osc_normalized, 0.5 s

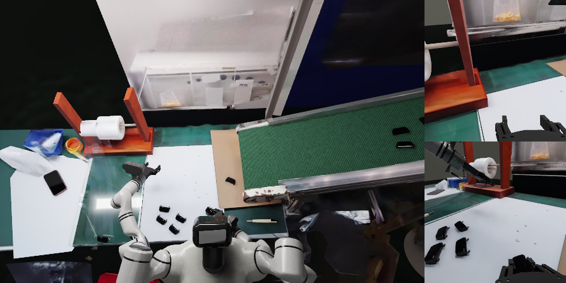R 278 3 42, 66 60 -45, 67 -74 0, 27. L 519 307 126, 77 -24 -59, -30 -96 0, 62. Camera -90 3 1335, 53 -2 -85, -4 -100 0

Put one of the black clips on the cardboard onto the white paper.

[-0.003, -0.006, -0.090, 0.000, 0.000, 0.000, 1.00, 0.000, 0.000, 0.000, 0.000, 0.000, 0.000, -1.00]
